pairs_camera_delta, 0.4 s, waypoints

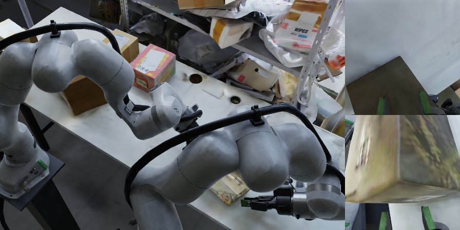R 261 311 1278, -87 7 49, 49 1 87, 41. L 143 157 1368, 58 75 33, 79 -61 -1, 40. Camera 1260, 0 -61 -79

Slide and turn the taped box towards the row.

R: position x=-11 y=-12 z=+10 rotation rx=+0.6 ry=+0.6 rz=+0.8 grip=-1 | L: position x=+12 y=+15 z=-6 rotation rx=+0.1 ry=+0.1 rz=+0.1 grip=+1
